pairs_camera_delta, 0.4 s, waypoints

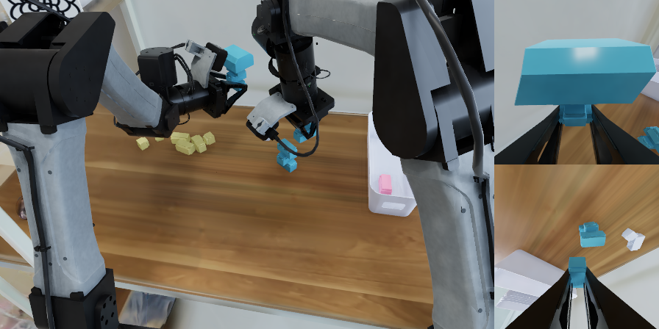R 109 -65 648, 22 59 78, -53 -60 60, 18. L -25 -171 739, 76 -35 55, 64 53 -56, 39. Camera 539, -7 -69 -72

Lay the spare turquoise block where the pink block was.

R: position x=-16 y=-5 z=+10 rotation rx=-2.0 ry=-1.9 rz=-1.8 grip=-4 | L: position x=+0 y=+0 z=+0 rotation rx=+0.0 ry=+0.0 rz=+0.0 grip=-5
